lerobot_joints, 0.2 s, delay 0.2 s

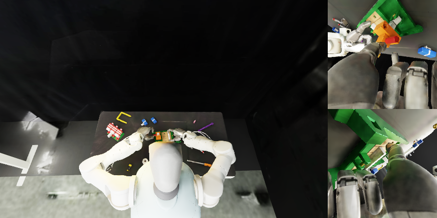R joints 77 -36 -27 75 -69 -20 7, 472 -56 25, -7 65 -76, -99 -11 0, 62, tips -45 -59 206, -41 -131 205, -18 -76 102, 2 -77 94, 20 -85 82. L joints 55 -55 15 108 -92 2 -31, 455 86 126, 9 -49 -87, 99 17 0, 21, tips -44 85 194, -43 113 194, -20 77 100, 0 79 94, 18 86 83. Camera -91 25 1366, 54 -2 -84, -2 -100 1
{"right_j1.pos": 76.7, "right_j2.pos": -36.0, "right_j3.pos": -27.4, "right_j4.pos": 75.5, "right_j5.pos": -69.1, "right_j6.pos": -19.9, "right_j7.pos": 6.5, "right_grip.pos": 65, "right_thumb_x.pos": -45.1, "right_thumb_y.pos": -58.6, "right_thumb_z.pos": 205.9, "right_index_x.pos": -40.6, "right_index_y.pos": -130.6, "right_index_z.pos": 205.1, "right_middle_x.pos": -17.6, "right_middle_y.pos": -75.6, "right_middle_z.pos": 101.6, "right_ring_x.pos": 2.4, "right_ring_y.pos": -77.5, "right_ring_z.pos": 93.7, "right_little_x.pos": 20.0, "right_little_y.pos": -85.0, "right_little_z.pos": 82.0, "left_j1.pos": 54.6, "left_j2.pos": -55.0, "left_j3.pos": 15.4, "left_j4.pos": 107.9, "left_j5.pos": -91.8, "left_j6.pos": 2.1, "left_j7.pos": -31.3, "left_grip.pos": 22, "left_thumb_x.pos": -44.4, "left_thumb_y.pos": 84.6, "left_thumb_z.pos": 194.0, "left_index_x.pos": -43.5, "left_index_y.pos": 113.1, "left_index_z.pos": 194.4, "left_middle_x.pos": -20.5, "left_middle_y.pos": 77.4, "left_middle_z.pos": 100.1, "left_ring_x.pos": -0.5, "left_ring_y.pos": 79.2, "left_ring_z.pos": 93.9, "left_little_x.pos": 17.8, "left_little_y.pos": 85.9, "left_little_z.pos": 82.6}

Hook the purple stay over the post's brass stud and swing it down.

{"right_j1.pos": 80.5, "right_j2.pos": -40.3, "right_j3.pos": -27.4, "right_j4.pos": 80.4, "right_j5.pos": -69.3, "right_j6.pos": -17.5, "right_j7.pos": 5.7, "right_grip.pos": 68, "right_thumb_x.pos": -45.0, "right_thumb_y.pos": -58.8, "right_thumb_z.pos": 205.9, "right_index_x.pos": -40.6, "right_index_y.pos": -130.6, "right_index_z.pos": 205.1, "right_middle_x.pos": -17.6, "right_middle_y.pos": -75.6, "right_middle_z.pos": 101.6, "right_ring_x.pos": 2.4, "right_ring_y.pos": -77.5, "right_ring_z.pos": 93.7, "right_little_x.pos": 20.0, "right_little_y.pos": -85.0, "right_little_z.pos": 82.0, "left_j1.pos": 54.6, "left_j2.pos": -55.0, "left_j3.pos": 15.4, "left_j4.pos": 107.9, "left_j5.pos": -91.8, "left_j6.pos": 2.1, "left_j7.pos": -31.3, "left_grip.pos": 24, "left_thumb_x.pos": -44.3, "left_thumb_y.pos": 84.7, "left_thumb_z.pos": 193.9, "left_index_x.pos": -43.4, "left_index_y.pos": 112.9, "left_index_z.pos": 194.3, "left_middle_x.pos": -20.5, "left_middle_y.pos": 77.4, "left_middle_z.pos": 100.0, "left_ring_x.pos": -0.5, "left_ring_y.pos": 79.2, "left_ring_z.pos": 93.9, "left_little_x.pos": 17.8, "left_little_y.pos": 86.0, "left_little_z.pos": 82.6}
